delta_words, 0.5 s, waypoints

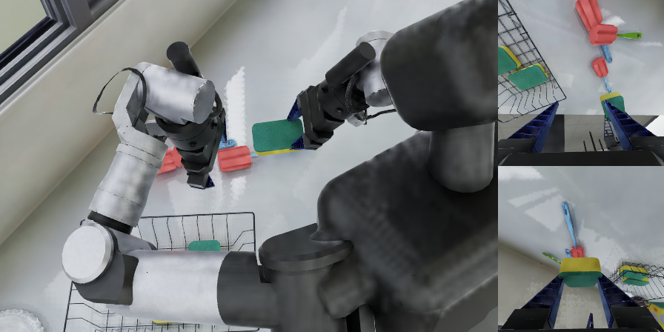R 88 914 642, -42 90 13, 10 19 -98, 57. L -66 868 545, 15 97 18, 24 -21 95, 94. Camera 1070, 0 85 52, 100 0 0

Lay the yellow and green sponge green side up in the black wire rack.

R left 74 up 30 near 13 tipaway 3 ccw 1 tipright 1 close 28 L right 20 up 26 away 70 tipaway 1 ccw 19 tipright 4 close 1
